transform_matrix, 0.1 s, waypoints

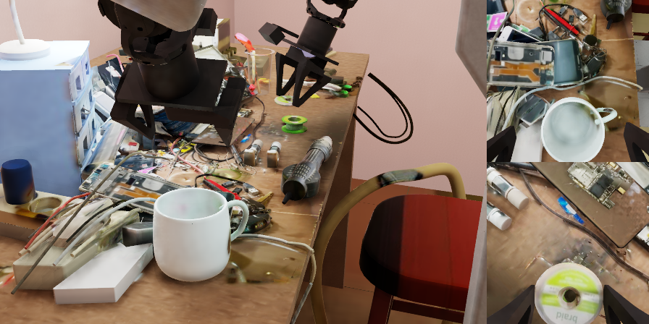R 423 -313 72, 33 31 -89, 70 -72 1, 55. L 415 162 171, 5 -53 -85, -100 -8 -1, 89. Camera 124 810 439, 30 -87 -40, -94 -33 0
right matrix: 0.637 0.699 0.325 0.423 0.628 -0.715 0.307 -0.313 0.447 0.009 -0.894 0.072; gripper: 0.055
left matrix: 0.064 -0.997 0.053 0.415 -0.847 -0.082 -0.525 0.162 0.528 -0.012 -0.849 0.171; gripper: 0.089

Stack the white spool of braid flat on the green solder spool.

right matrix: 0.637 0.707 0.308 0.410 0.637 -0.708 0.306 -0.329 0.434 0.001 -0.901 0.050; gripper: 0.044
left matrix: 0.062 -0.997 0.045 0.414 -0.847 -0.076 -0.525 0.162 0.527 -0.006 -0.850 0.171
